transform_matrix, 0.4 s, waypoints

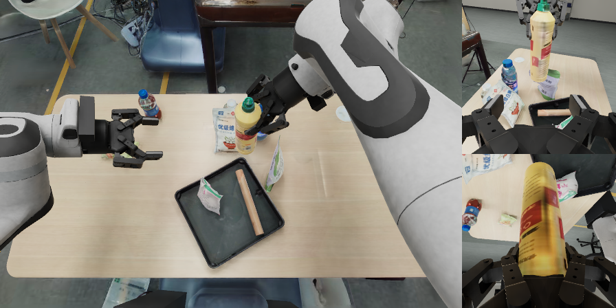R 537 -44 362, -25 66 -71, -94 -35 1, 51. L 480 166 347, 25 -88 -41, -95 -30 6, 85. Camera 223 -32 895, 38 3 -92, 8 -100 -1
right matrix: 0.243 -0.937 -0.250 0.537 -0.670 -0.348 0.655 -0.044 -0.701 0.009 -0.713 0.362; gripper: 0.051
left matrix: 0.173 -0.953 0.250 0.480 -0.379 -0.298 -0.876 0.166 0.909 0.057 -0.412 0.347; gripper: 0.085

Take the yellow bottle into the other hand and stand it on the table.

right matrix: 0.225 -0.946 -0.233 0.523 -0.670 -0.324 0.667 0.008 -0.707 0.006 -0.707 0.379; gripper: 0.011
left matrix: 0.082 -0.970 0.228 0.490 -0.310 -0.242 -0.920 0.134 0.947 0.005 -0.320 0.353
